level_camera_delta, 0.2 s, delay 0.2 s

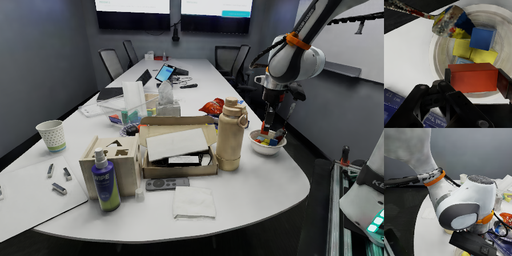R 323 341 723, 2 100 5, -37 5 -93, 59. Camera 447, 1 44 90, 100 -2 0

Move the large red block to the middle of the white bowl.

R503526501501520499460
